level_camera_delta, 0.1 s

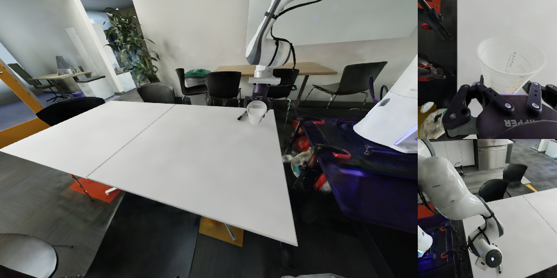R 228 342 616, -19 87 -46, -93 -1 38, 78. Camera 404, -5 61 79, 100 8 0

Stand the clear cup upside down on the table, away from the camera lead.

R478498487526499489460
